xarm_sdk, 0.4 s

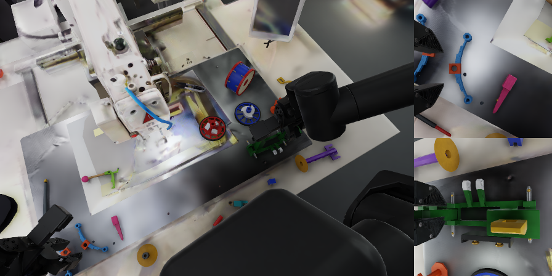R 293 -377 52, -3 -25 -97, 100 -9 -1, 16. L 279 364 58, 3 -6 -100, -89 -46 0, 47. Camera 137 14 757, 35 -19 -92, -47 -88 0
right.set_servo_cartesian([293.4, -376.6, 52.0, -179.5, 14.3, 85.2])
right.set_gripper_position(127)
left.set_servo_cartesian([279.2, 364.2, 58.4, -179.9, -4.0, -62.4])
left.set_gripper_position(370)

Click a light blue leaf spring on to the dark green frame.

right.set_servo_cartesian([293.6, -376.5, 52.0, -179.5, 14.3, 85.2])
right.set_gripper_position(0)
left.set_servo_cartesian([279.3, 361.5, 32.7, -180.3, -3.9, -62.4])
left.set_gripper_position(296)
